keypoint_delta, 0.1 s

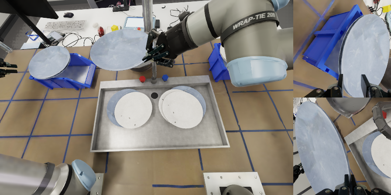R -19 320 295, -73 67 16, 56 71 -43, 5. L -723 455 388, 54 72 44, 57 -69 44, 31. Camera 687, -5 91 41, 100 6 0

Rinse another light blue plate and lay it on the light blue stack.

R500500500503503498497497502 L610459529523491480516500483
